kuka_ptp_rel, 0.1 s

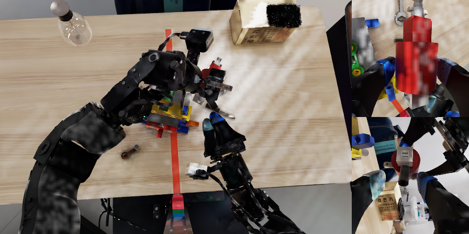R joints -23 33 -30 106 -67 -26 -13, 268 -85 212, 94 34 1, 5 -18 98, 38. L joints -59 -7 59 71 -69 27 69, 352 -85 211, 18 -48 -86, -42 -83 38, 50. Camera 154 1 750, 22 -2 -98, -5 -100 1

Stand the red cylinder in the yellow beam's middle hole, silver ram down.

R: PTP_REL {A1 1.28, A2 -0.45, A3 -0.05, A4 -0.09, A5 0.33, A6 1.23, A7 0.02}
R: GRIP(37.9)
L: GRIP(8.8)
